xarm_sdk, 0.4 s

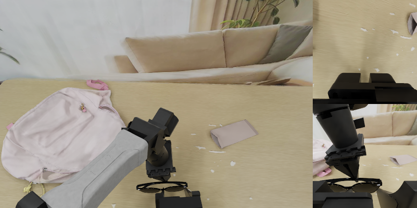R 306 -51 68, 98 5 -20, 5 -100 -3, 59. L 335 -28 86, 16 -17 -97, 1 -98 18, 0. Camera 91 -38 700, 67 5 -74, 0 -100 -6
right.set_servo_cartesian([306.3, -51.0, 68.3, -170.3, -78.6, -6.8])
right.set_gripper_position(678)
left.set_servo_cartesian([334.8, -27.8, 85.8, 169.8, -8.9, 2.0])
left.set_gripper_position(0)

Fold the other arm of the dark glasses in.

right.set_servo_cartesian([307.0, -51.8, 68.5, -169.9, -78.6, -7.3])
right.set_gripper_position(532)
left.set_servo_cartesian([329.0, -14.0, 91.9, 170.1, -10.5, 2.4])
